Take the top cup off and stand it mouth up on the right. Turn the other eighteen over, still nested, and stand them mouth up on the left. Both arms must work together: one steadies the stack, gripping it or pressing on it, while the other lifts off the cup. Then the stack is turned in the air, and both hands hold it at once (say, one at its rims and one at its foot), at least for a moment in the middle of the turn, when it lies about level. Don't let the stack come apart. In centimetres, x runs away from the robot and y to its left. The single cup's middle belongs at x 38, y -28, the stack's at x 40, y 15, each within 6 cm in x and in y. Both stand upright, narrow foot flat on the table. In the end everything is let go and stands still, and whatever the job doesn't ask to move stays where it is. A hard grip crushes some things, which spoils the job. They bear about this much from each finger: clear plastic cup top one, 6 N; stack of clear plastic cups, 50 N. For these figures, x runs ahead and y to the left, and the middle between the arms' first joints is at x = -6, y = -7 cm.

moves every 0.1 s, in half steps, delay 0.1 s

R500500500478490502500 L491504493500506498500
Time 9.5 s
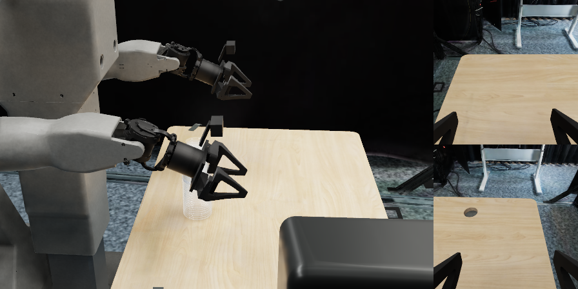C526 R516641493592539494494499400089e358625506 L527641617592539493493501400089e368626623

R498502500468488503500 L493502491
R498502500458482503500 L487506487500508498500
R496502500464484503500 L491504489
R496504502458482503500 L480510480498510498500
R496504498450480504500 L485508485498508498500
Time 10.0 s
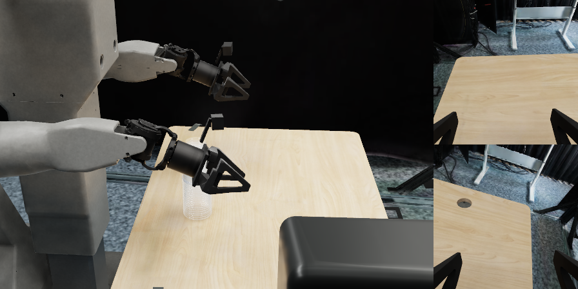C526 R516641493592538493509463408089e358623489 L524642614592536487486501401089e365624626

R496504502446476506500 L476512480498512498500
R498504496446476504500 L485508487498508498500
R500502500446476504500 L478510480498512498500
R498504500446476504500 L485508485498508498500
R498502498424468506500 L478512478500512498500
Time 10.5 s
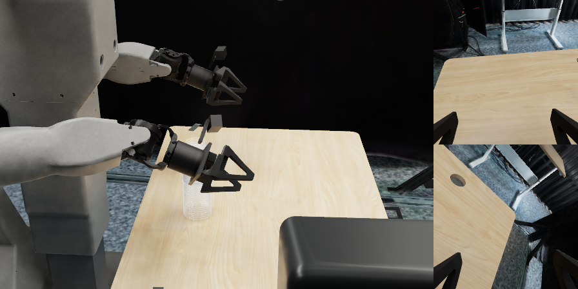C526 R516641493592538494525429434089e362618468 L520644611592534480478501402089e362622630

R498502496402458508500 L472514472498516496500
R498502496380450508500e597406310 L465516465498520496500
R498498494362442507500e617392304 L464522471498518498500
R497498488348436508500e629380309 L465520469498518496500
R489500491365438499500e603384335 L467518469498518494500
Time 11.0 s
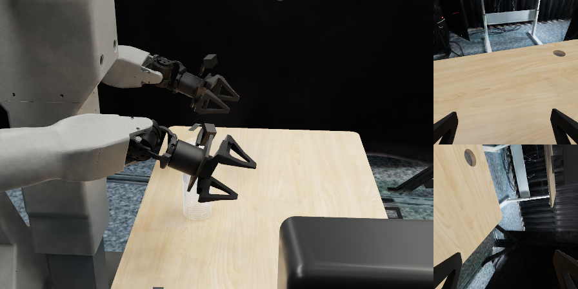C526 R516642496591540496539409485089e372608445 L513647604589530466464501407089e358618636

R481502489385438491500e575388362 L465520467498518496500
R471506494403440486500e551392384 L467522467498518498500
R462514503422440484500e532400405 L467520467496520496500
R457520514441442485500e520414424 L469518468496520496500
R457522517459448485500e512430445 L470520470498518496500
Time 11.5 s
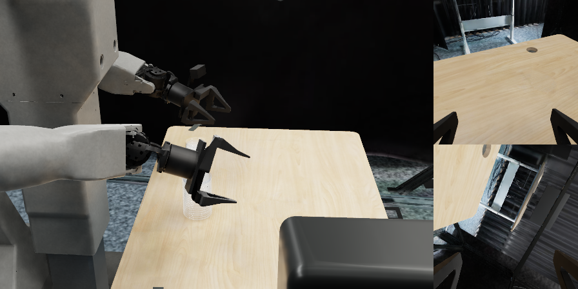C526 R513641498595531510522416549089e381594427 L505652595583526451449501414089e355616641

R461524517473460488500 L469520466498518496500
R465522517479468488500 L469520464496518496500
R466520523483466487500 L469520466496518496500
R466520521483466487500 L471520468496518496500
R469520519481468485500 L471520468496518496500
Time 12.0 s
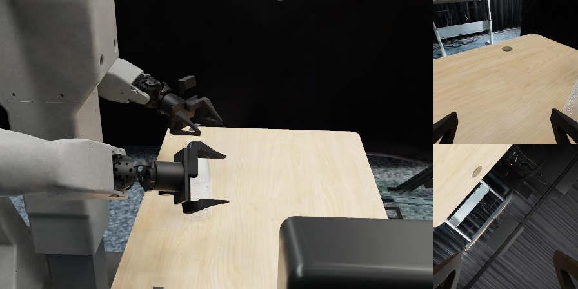C526 R506644503591522535492427568089e383584420 L498657587575521437436500423089e356614646

R468520523483468485500 L473520468496518496500
R472518522485468485500 L475520466496518496500e518502525
R472516520485468483500 L479518466496520496500e522504524
R474518520486468481500 L479520466496520496500
R472518522488468481500 L483520467496518496500
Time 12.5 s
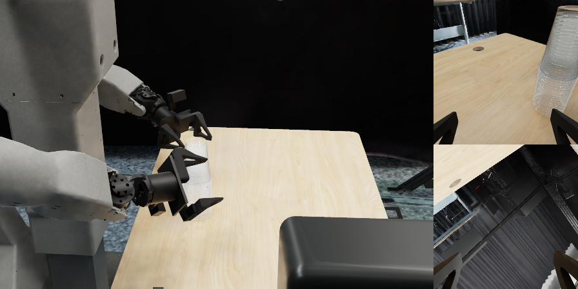C526 R499648509580514559458443570089e385583418 L490664577562517424422501437089e360615651

R474518524488470481500 L483520467496518496500
R474516526488470479500 L483520463496518496500
R476516528492470479500 L487522467496518496500
R478516528494470478500 L489522465494518496500
R480516528494470476500 L493522466494518496500
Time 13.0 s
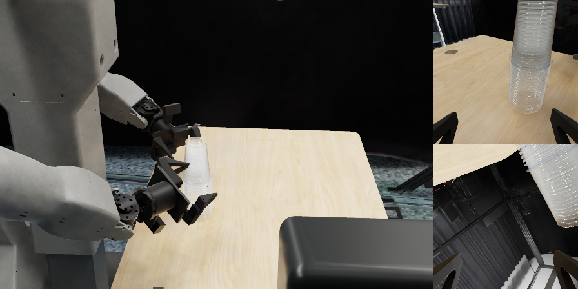C526 R493651514564508576432459561089e387585419 L485669569550513414414501449089e365618652

R482514528494472476500 L498520470494516498500
R489510519497484486500 L503510482496510498500
R490508521499482484500 L505506486496510498500
R484510523500476480500 L501508482496514498500
R489510519501482486500 L501508486498510498500
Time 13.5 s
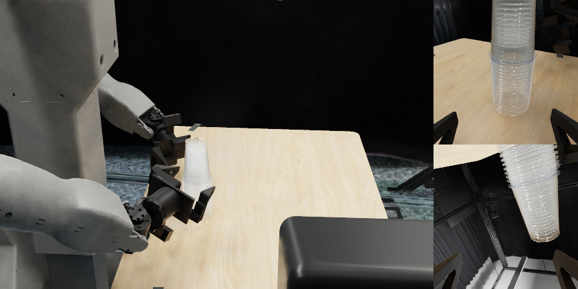C526 R490654519548501588415475546089e391590422 L483674563539510408408500461089e371621652

R495506516501482484500e527516508 L509502491496508496500
R489506519500474478500e535518509 L505504490496510498500
R499506510499482484500 L503504492498506500500
R507500507503484482500 L507502493
R493502515504474478500 L503502492
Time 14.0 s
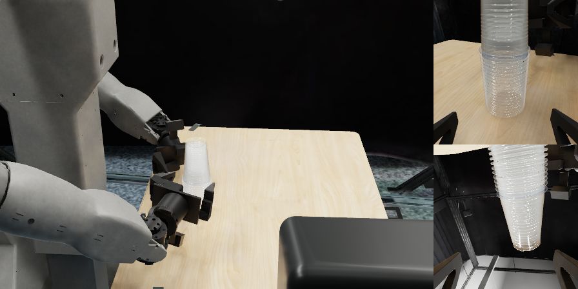C526 R490654522532494594406489532089e397595424 L485675562534508406406501466089e376623652

R493510519502476480500e543520515 L503504488
R501506518505482482500e547514508 L503506486
R503500510503488488500 L505500490
R508500501 L504494494
L502494496
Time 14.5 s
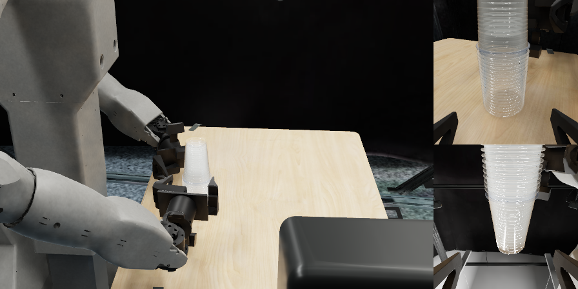C526 R490655524518490598402502518089e404598426 L484677560534509406406500466089e377624651

R490504505 L502496496
R488504505 L502496498
R490502505 L502494498
R490504505 L502496498
R494502502
hold
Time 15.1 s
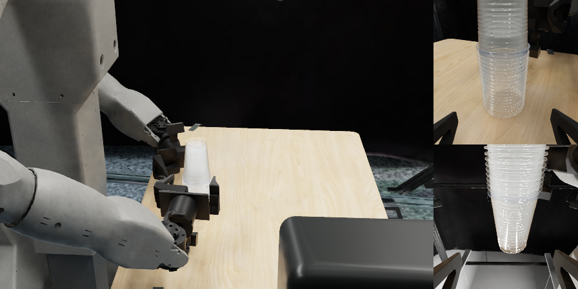C526 R489655524518490598402501518089e404598427 L484677560534508406406500466089e377624650

hold
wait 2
R498504526 L512498475
R494508553 L524498448
R499502566 L529496435
R503494564e523514512 L528496444
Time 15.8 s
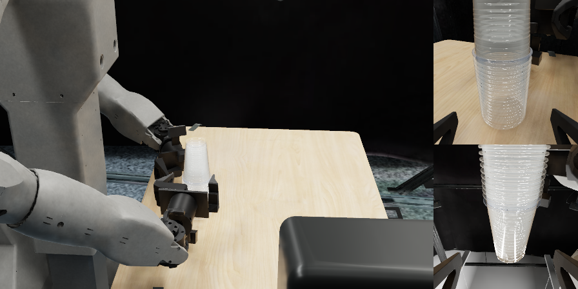C526 R488657533518489598402500518089e405600429 L488676551533507406406500467089e379626646

R507494540e528500502 L517502466
R514490527 L514504475
R526488520 L512504477
R514494521 L510506479
R506494524e518500501 L508502479
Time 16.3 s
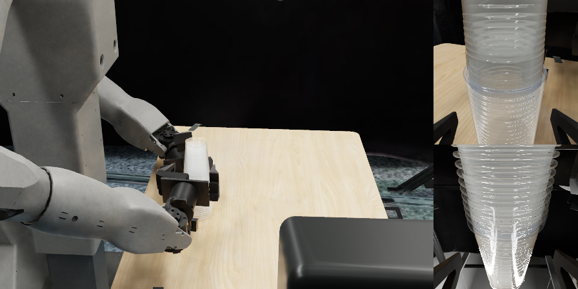C526 R490656540518489598402501518089e409602431 L490676545534507406406500466089e382629641

R506496520e522496496 L509502481
R509494513 L509504485
R517492511 L507504487
R511496513 L507502485
R505496514 L505502488
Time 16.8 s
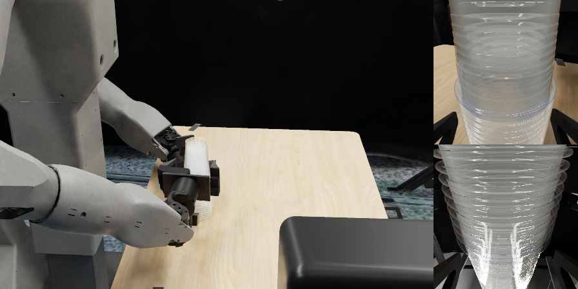C526 R490656544517489598402500518089e412603431 L492676541534507406406500466089e384630638

R505498508500500500486e516494495 L504504494500500500471
R504500502498502500486e517490491 L502504500500500500471
R508498495498500500492 L500504502500500500483
R507496491 L500502502500500500491
R505498494 L502504502502500502491
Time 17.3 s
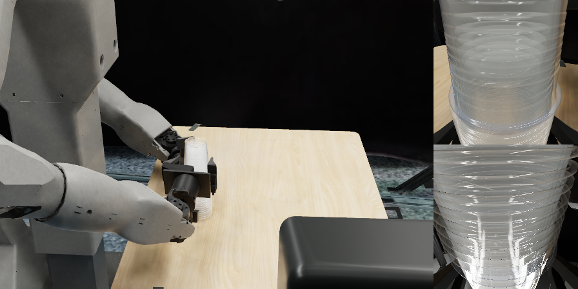C526 R490655546517489598402500517074e414603431 L492677540534507406406501466069e385630637

R504500498 L502504502502500502491
hold
hold
hold
hold
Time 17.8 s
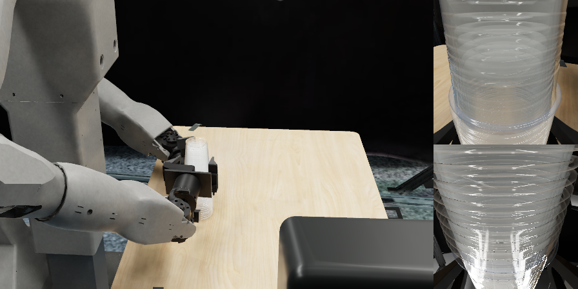C526 R491655545517489598402500517074e414602431 L492677540534507406406500466069e385630637

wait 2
R502500500
R506500500
R504500500500500500486
R502502500500500500486
R500502500500500500493
hold
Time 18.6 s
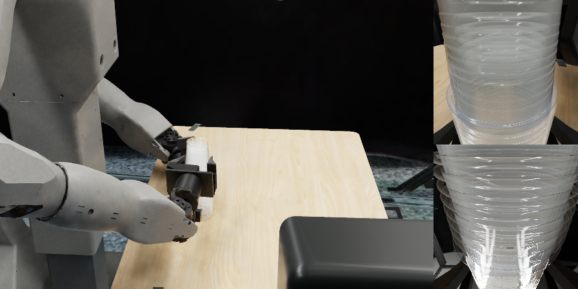C526 R492654545518489598402500518061e414602431 L492677540534507406406500466069e385630637

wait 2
R500486500
R500470500
R498436500
R502406498
R502394496
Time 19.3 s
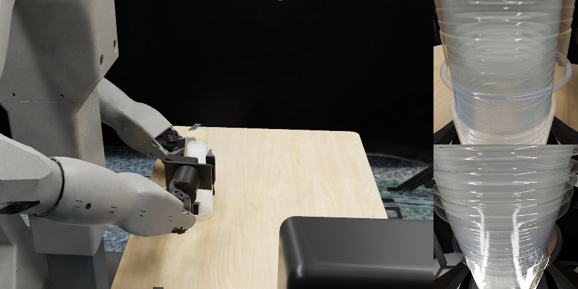C526 R491645546518489598402499518062e413598427 L492677540534507406406500466069e385630637

R504396496
R500420496
R498440498
R500470498
R500488498e507486491
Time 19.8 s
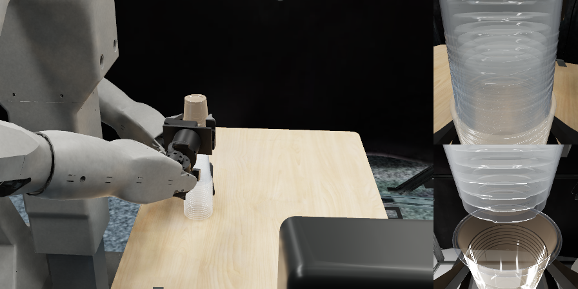C526 R491627545517489598402500518062e413590421 L492677540534507406406500466069e385630637

R502496500e510492495
R502494500
R502494500
R502496500
hold
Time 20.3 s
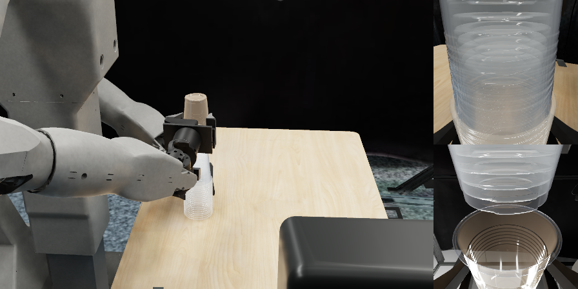C526 R491628545518490598402500518062e414588420 L492677540534507406406500466069e385630637

hold
R500498500507496536500
R500500500514492573500
R498502500516488597500
R498502500517488607500
R498502500519486609500
R496500500519486607500
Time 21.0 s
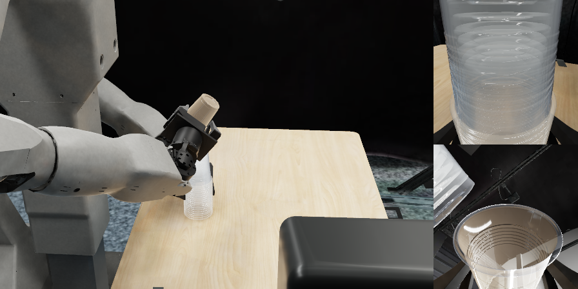C526 R492627545519490598434425505062e415587419 L492677540534507406406500466069e385630637

R505502484512494575500
R515506463506502544500
R520510448503506536500
R522514446503508540500
R524518446503508540500e479484490
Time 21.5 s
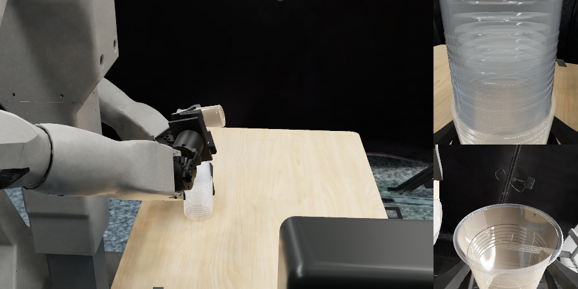C526 R496627537524491597478402496062e414583417 L492677540534507406406500466069e385630637

R522522448505508538500e481488491
R516530453505508540500
R514536455505506540500
R518532452507508538500
R520534454509510537500
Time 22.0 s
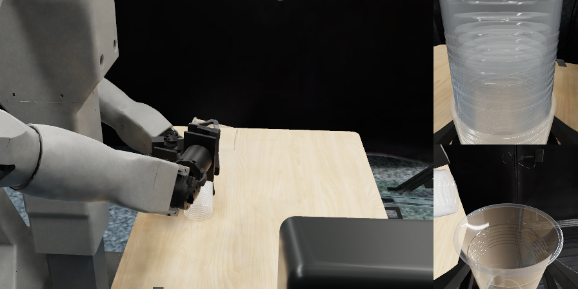C526 R503632525534495594511401491062e411580415 L492677540534507406406500466069e385630637

R519538456509508539500
R517542461509508539500
R517542463511510537500
R517542463513510535500
R515546467513510535500
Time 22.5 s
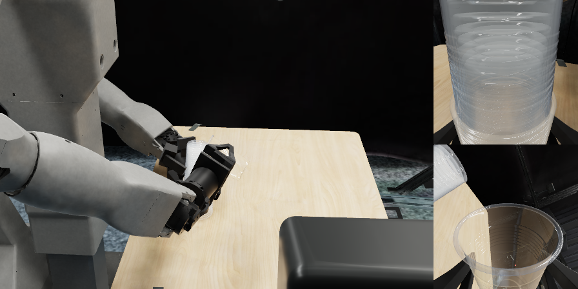C526 R508641515543499590543412479062e411580415 L492677540534507406406500466069e385630637

R516548469513510535500
R516546477515510535500
R516548479515510535500
R516548481517510535500
R515550481517510533500
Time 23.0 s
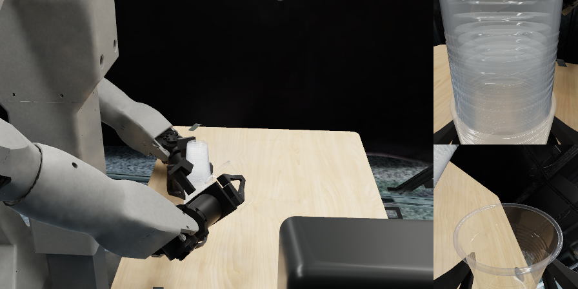C526 R511653507552504586566434463062e412582416 L492677540534507406406500466069e385630637

R515552485517512533500
R513552487519512533500
R511552491519512531500
R509552493519512531500e498536522
R506532500511506517500e493528517
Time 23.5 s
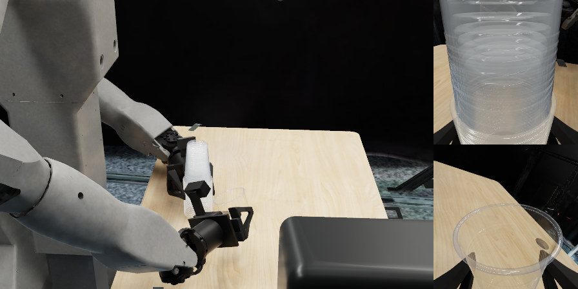C526 R515666502559507581576462448062e414587419 L492677540534507406406500466069e385630637

R498534502514508519500
R492542503516510527500
R498530502512508519500
R498524504514508519500
R500524502518510525500e487520513
